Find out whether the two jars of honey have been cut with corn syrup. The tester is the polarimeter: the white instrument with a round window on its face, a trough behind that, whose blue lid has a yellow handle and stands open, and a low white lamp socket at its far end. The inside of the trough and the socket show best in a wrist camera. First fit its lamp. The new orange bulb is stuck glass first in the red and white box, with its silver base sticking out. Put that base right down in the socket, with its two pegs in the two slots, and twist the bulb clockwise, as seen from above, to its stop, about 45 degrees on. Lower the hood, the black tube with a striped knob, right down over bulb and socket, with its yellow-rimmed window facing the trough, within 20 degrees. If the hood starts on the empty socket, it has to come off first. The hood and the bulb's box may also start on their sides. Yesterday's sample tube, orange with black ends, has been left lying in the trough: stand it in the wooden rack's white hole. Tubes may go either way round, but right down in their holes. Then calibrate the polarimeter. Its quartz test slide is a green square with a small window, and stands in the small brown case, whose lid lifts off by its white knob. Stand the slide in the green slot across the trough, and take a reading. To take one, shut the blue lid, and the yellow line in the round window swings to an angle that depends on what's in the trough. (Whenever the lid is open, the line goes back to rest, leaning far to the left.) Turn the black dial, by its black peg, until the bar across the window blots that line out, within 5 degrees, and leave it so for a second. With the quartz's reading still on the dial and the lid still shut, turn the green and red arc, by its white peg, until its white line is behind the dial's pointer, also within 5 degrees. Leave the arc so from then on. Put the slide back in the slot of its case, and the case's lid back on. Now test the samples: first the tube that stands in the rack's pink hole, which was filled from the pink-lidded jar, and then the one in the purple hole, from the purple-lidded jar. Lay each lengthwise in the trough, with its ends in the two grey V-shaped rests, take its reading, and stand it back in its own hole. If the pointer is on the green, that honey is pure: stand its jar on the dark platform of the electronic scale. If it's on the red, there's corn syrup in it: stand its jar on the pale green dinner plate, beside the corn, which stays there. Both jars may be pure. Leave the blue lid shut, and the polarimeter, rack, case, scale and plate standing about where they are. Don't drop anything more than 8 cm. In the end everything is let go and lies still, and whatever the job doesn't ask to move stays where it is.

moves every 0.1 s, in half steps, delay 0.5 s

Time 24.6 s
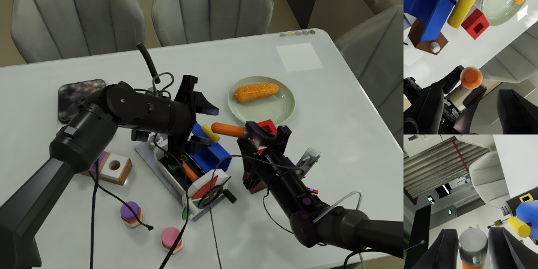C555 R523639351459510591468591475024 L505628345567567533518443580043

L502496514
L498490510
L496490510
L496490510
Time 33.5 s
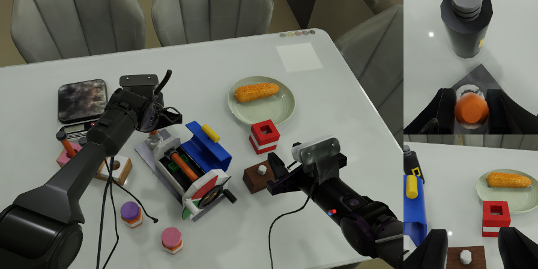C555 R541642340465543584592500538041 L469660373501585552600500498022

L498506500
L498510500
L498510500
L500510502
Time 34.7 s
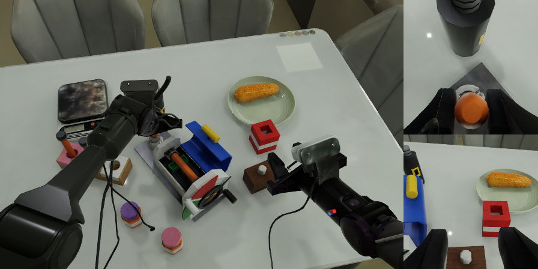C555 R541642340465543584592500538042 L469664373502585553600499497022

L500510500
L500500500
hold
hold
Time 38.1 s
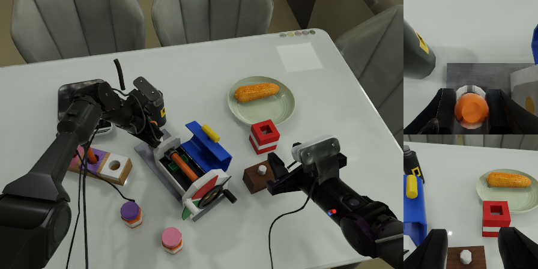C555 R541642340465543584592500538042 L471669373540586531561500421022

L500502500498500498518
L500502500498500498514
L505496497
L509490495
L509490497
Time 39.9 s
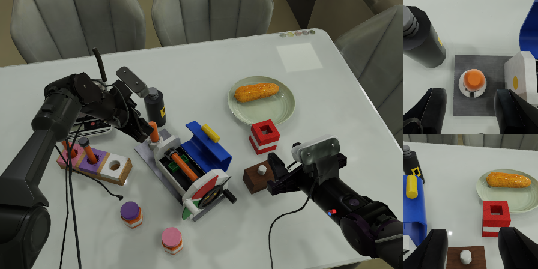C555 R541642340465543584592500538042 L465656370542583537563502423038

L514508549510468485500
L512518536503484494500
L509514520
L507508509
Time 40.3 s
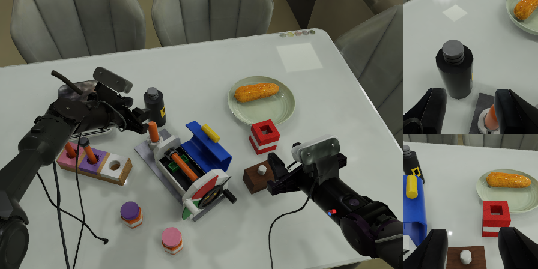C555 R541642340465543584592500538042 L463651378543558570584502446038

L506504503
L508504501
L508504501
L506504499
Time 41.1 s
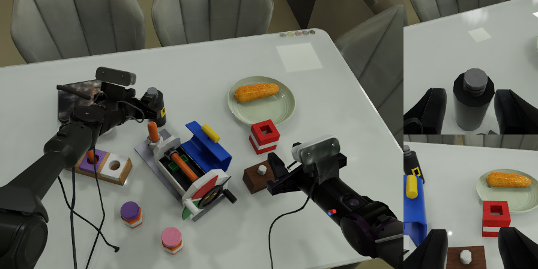C555 R541642340465543584592500538042 L464651387532549581594497465038

hold
hold
L507504509
L511510520
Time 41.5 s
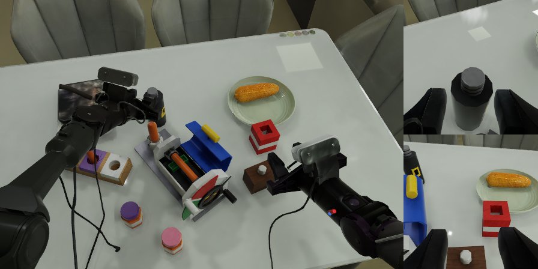C555 R541642340465543584592500538042 L465652387532549581593498464038

L519518535
L521526546
L518522539
L512514528500498498500
L506502515
L501494508
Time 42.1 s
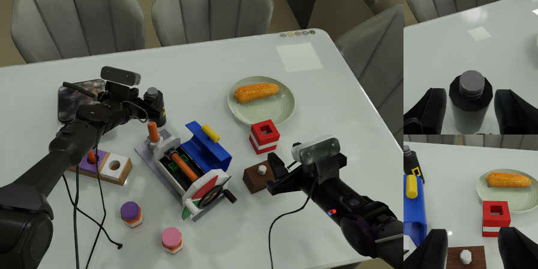C555 R541642340465543584592500538042 L466653389532549581593499463038

L497494504
L495494503
L495492503
L495492503
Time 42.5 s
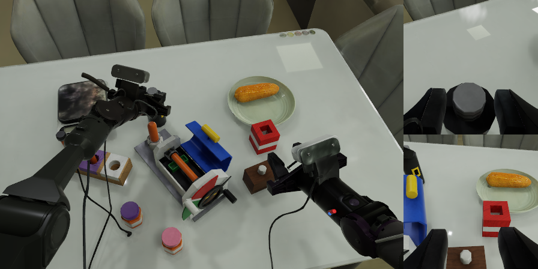C555 R541642340465543584592500538042 L469658395533550580593499463038

L495494503
L496494501
L496494501
L496494501
L496494501
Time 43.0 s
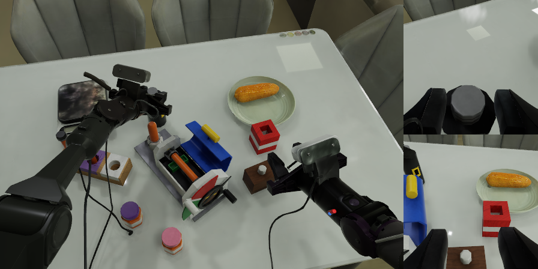C555 R541642340465543584592500538042 L470658395533550580593498463038

L496496501
L498496502
L498496500
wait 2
L500498500500502500461
L500498500500502500461
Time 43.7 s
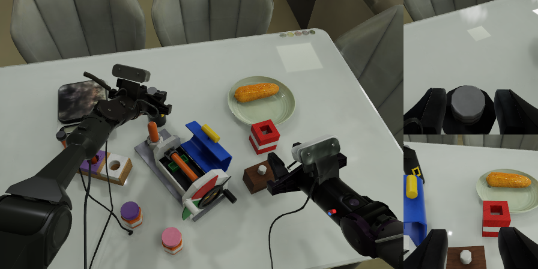C555 R541642340465543584592500538042 L469658396532550581593498464038

L502498498500502500475
L504500499500502500475
L502500498500500500475
L500488500
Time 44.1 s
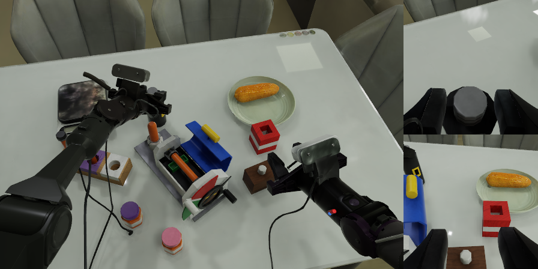C555 R541642340465543584592500538042 L469658396532549581593498464032

L498474500
L496446501504498501490
L495418503506498499490
L497386495508504503490
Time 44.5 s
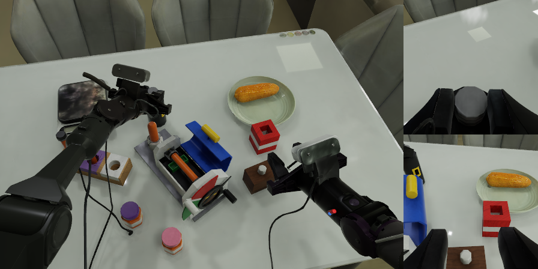C555 R541642340465543584592500538042 L469658396532549581593499464026

L494368485505510505490
L493358456502528511490
L491354432502542514490
L494368412501554508490
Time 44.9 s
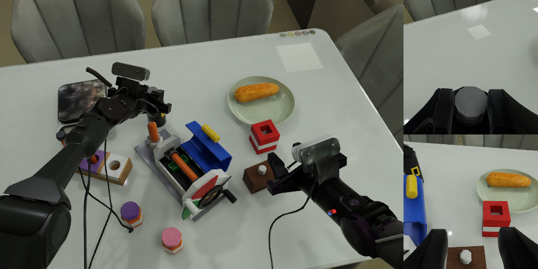C555 R541642340465543584592500538042 L469655395532550580593498464026

L502382401500558498490
L510434412500554490490
L514478427500548486490
L512532461500530488490
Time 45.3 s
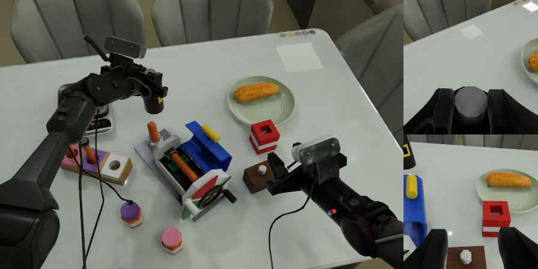C555 R541642340465543584592500538042 L470633390542553574587502450026

L510570485498514489490
L508568501497504491490
L505552507498500489490
L505524509500498490490
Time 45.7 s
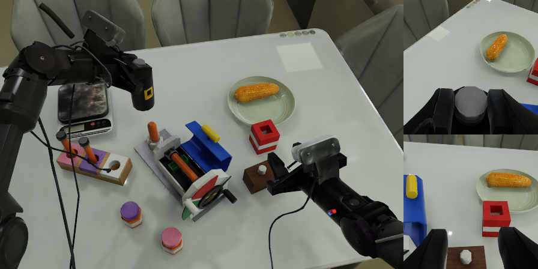C555 R541642340465543584592500538042 L469618376560552560570503428026

L507510507498498489490
L505504505496500489490
L508504503496500489490
L508504503496500489490
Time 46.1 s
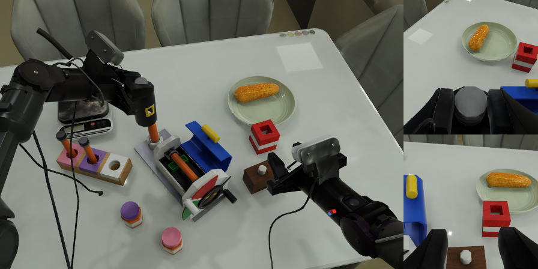C555 R541642340465543584592500538042 L470626372566552554562502421026

L508504503496500489490
L506506503495500491490
L502510502497500495490
L500510500
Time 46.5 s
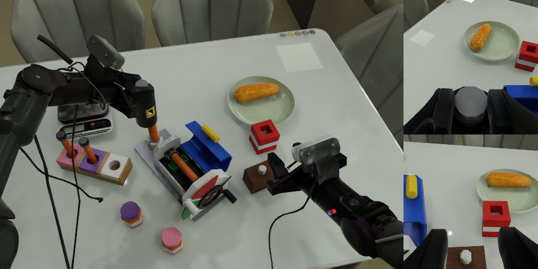C555 R541642340465543584592500538042 L470628372566551555562503422026

L500506498
L500504498
hold
hold
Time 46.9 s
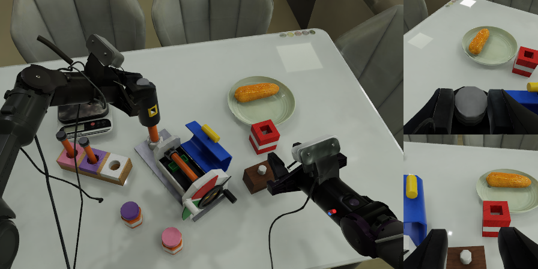C555 R541642340465543584592500538042 L471627373568549555563500422026

L502514498
L502526498498500500490
L502546500
L502560502
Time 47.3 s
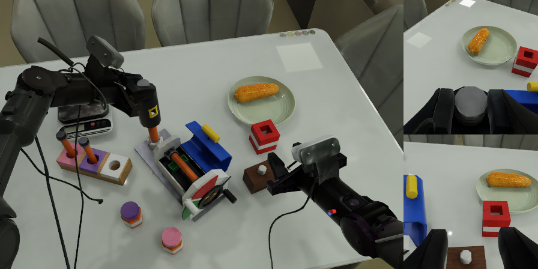C555 R541642340465543584592500538042 L471628373568549554563499422026

L503570505
L505572505
L506554503
L506538499500504500490
L509516497
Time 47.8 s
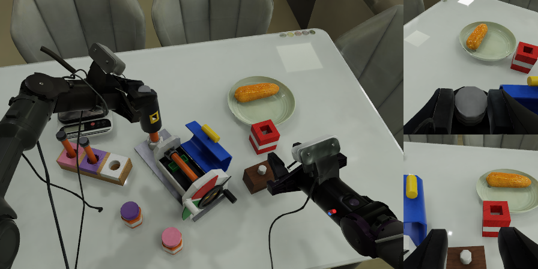C555 R541642340465543584592500538042 L471635372569549554563498422026

L509504493
L509498491
L509498491
L511498492
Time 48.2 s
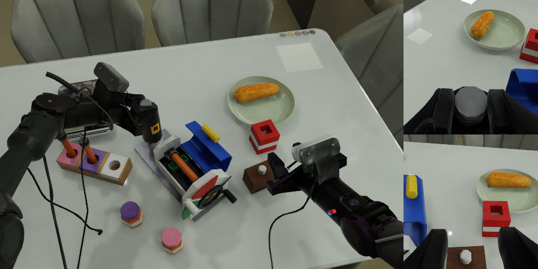C555 R541642340465543584592500538042 L470645373567549555564498423026

L511498492
L509498493
L507498493
L505498495
L503498496
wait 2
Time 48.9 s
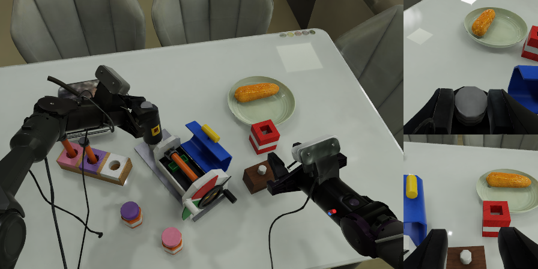C555 R541642340465543584592500538042 L470646373567549555564498423026

hold
L502500500
L504504499502500498490
L504508499
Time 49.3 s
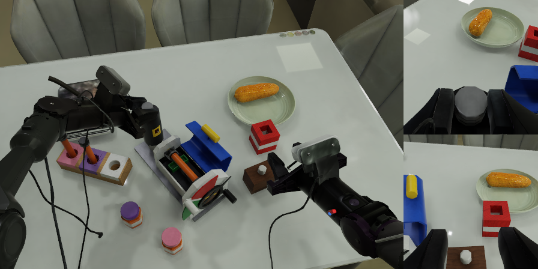C555 R541642340465543584592500538042 L470646373568549554563497422026

L502510500
L499510504
L499512504
L499516504
L497518506
L497520506
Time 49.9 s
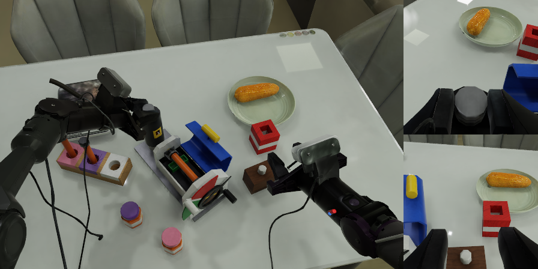C555 R541642340465543584592500538042 L471647372569549553562498422026

L497524506
L497528506
L497532506
L499538504
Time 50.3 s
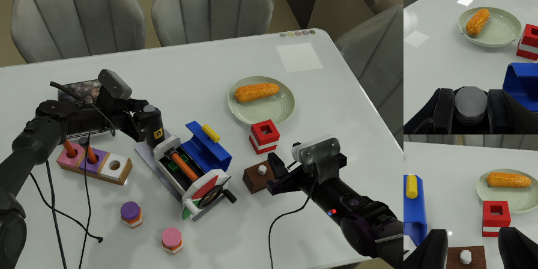C555 R541642340465543584592500538042 L471648372569548554562499421026

L500540502494498499490
L499544504494498499490
L499550504494498501490
L500552502492498501490
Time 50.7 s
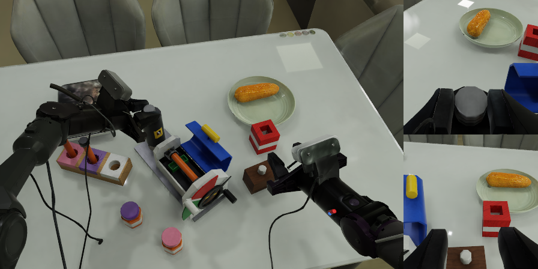C555 R541642340465543584592500538042 L471648372569547554562500421026

L498554502492498501490
L498556502491498503490
L498554500491498503490
L498554500489498502490
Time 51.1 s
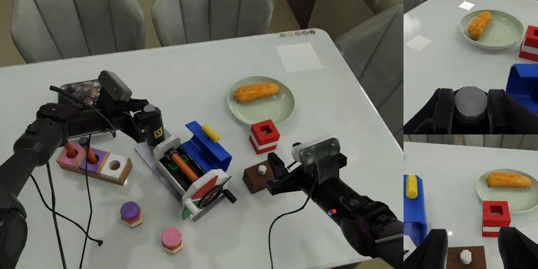C555 R541642340465543584592500538042 L471648373570546555562501421026

L498554500489498502490
L498554500489498502490
L498554498489498502490
L498554498489498502490
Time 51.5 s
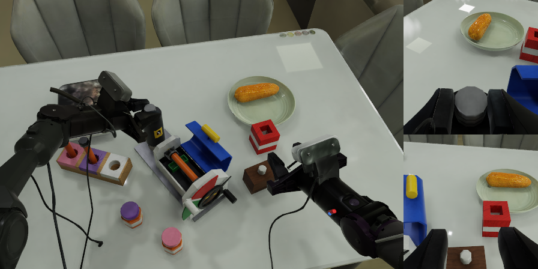C555 R541642340465543584592500538042 L471648373570545556562501421026

L500500500500500500490
hold
L500508500
L500508500
L498510500
L496510499
L496512497
L497514495
L495514495
L495516495
L495518495
L495520495
L494524497
L496524501
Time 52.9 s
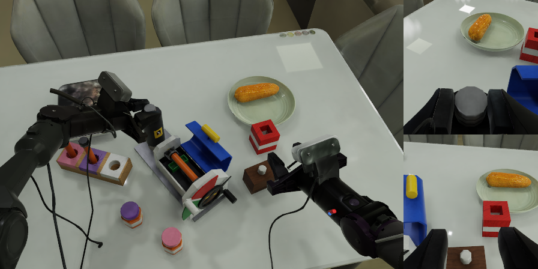C555 R541642340465543584592500538042 L471648373570544556562501421026

L498524502
L498524500
L498522500
L498522500
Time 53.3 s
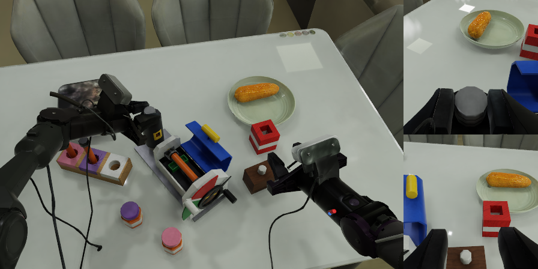C555 R541642340465543584592500538042 L471650372570545556561502421026

L498524500
L498524500
L498516498
L498512498
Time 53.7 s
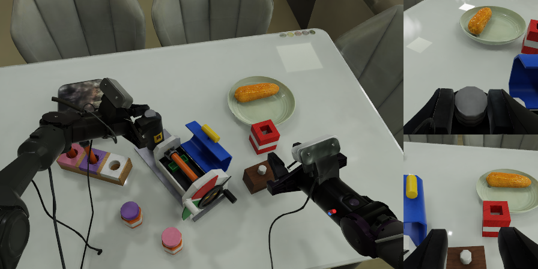C555 R541642340465543584592500538042 L471653372570545556562502421026

L498512498
L498512498
L498512498
L498512498
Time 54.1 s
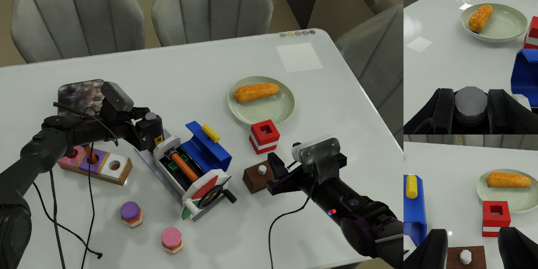C555 R541642340465543584592500538042 L471655373570545556562501422026

L498512498
L498510498
L498510498
L500510498
L500510498
L500508498
L500508498
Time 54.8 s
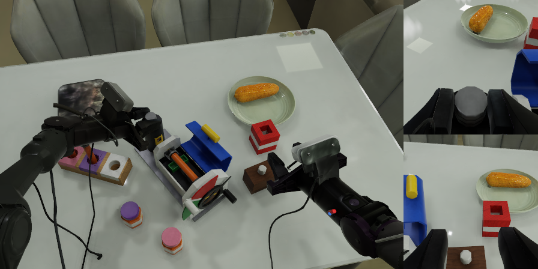C555 R541642340465543584592500538042 L471655373570544556562501422026

L500508498
L500508498
L500506498
L500506498
L500506498
L500506498500500500518
L500506498500500500518
L500506498498500500514
L500506498
L500504498
L500504498
L500504498
L490500488
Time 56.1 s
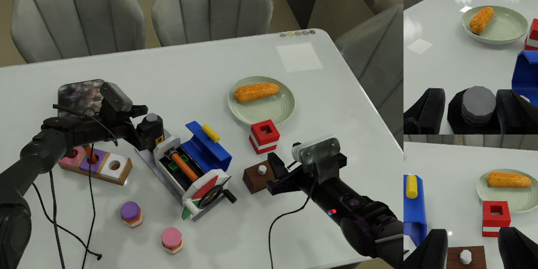C555 R541642340465543584592500538042 L471655373570543557563501422041

L477494478
L460482461
L441470450
L454462436480500499500
L473446431465500490500
L510438437438488480489
L538444439417478475489
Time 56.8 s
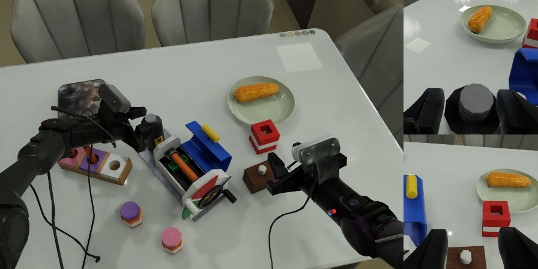C555 R541642340465543584592500538042 L469655371570544556563499422042

L546462451403462474493
L553470458399452476500
L552478468402440478500
L547484475404432483500
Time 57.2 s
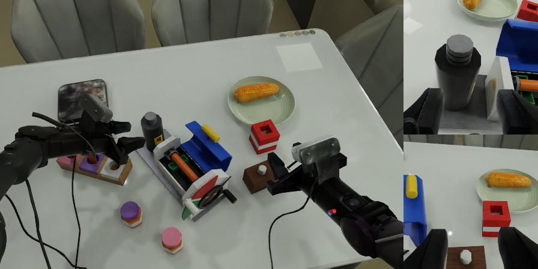C555 R541642340465543584592500538042 L462656360570553548563485424040

L548490481413426488500
L549496487418422493500
L551508496434428496500
L552516506448436498500
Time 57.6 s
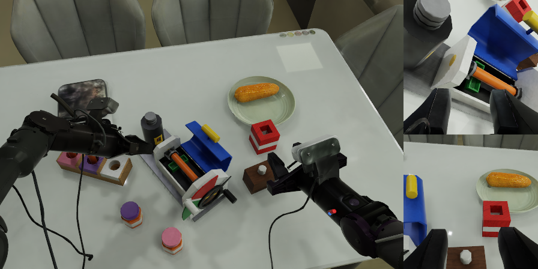C555 R541642340465543584592500538042 L469655350569567527571442460031

L540514516472456500500
L530508525492472499500
L516492529506484499500
L507480530510490500500
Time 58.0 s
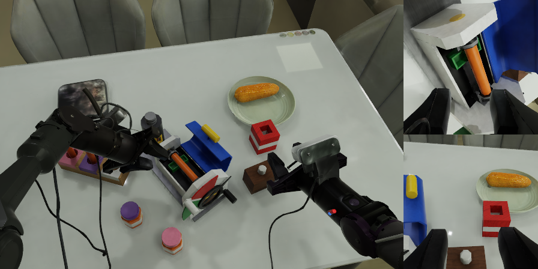C555 R541642340465543584592500538042 L477659344563576514572435524031

L504474527511492498500
L504474525511492498500
L502472523512494498500
L502472523512494498500
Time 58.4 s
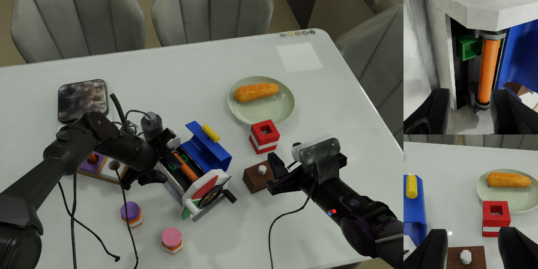C555 R541642340465543584592500538042 L483665341560580509566445552031

L503474521510494500500
L504478515508496499500
L503482509506498499500
L499490504
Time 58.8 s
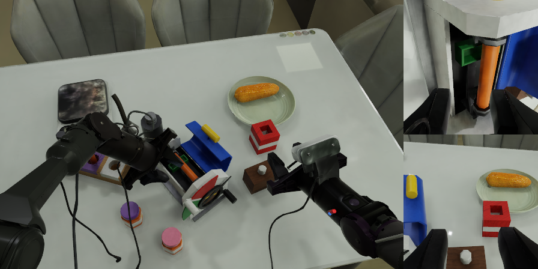C555 R541642340465543584592500538042 L484666342559580510565445553031

L500496502
hold
hold
hold
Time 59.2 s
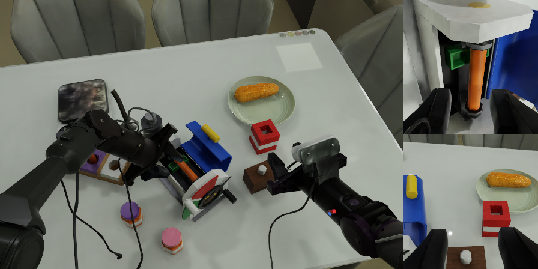C555 R541642340465543584592500538042 L484663345559579514564443552031

hold
L506506503
L512512504
L523526508
L531540509
L529542509
L521536505
L512522504
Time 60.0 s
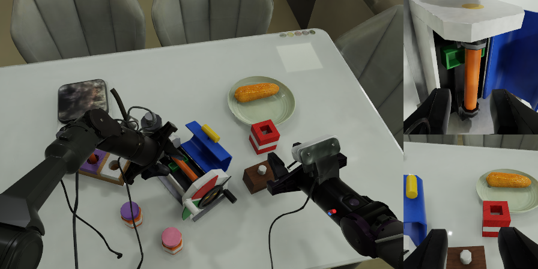C555 R541642340465543584592500538042 L484662345559579515563442551031

L504514503
L502510500
L500510500
L500510500
